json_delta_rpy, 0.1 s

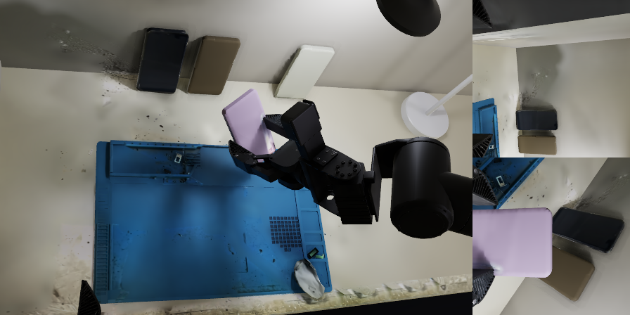R 503 -120 132, 67 29 -68, 56 -80 21, 71. L 272 224 238, 96 -14 -23, -14 -99 0, 108. Camera 160 199 846, 36 -35 -87, -13 -94 32

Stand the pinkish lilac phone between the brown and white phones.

{"right": {"position": {"x": 10.2, "y": -6.4, "z": -0.2}, "rotation": {"roll": 2.1, "pitch": -2.5, "yaw": -2.9}, "grip": 0.29}}
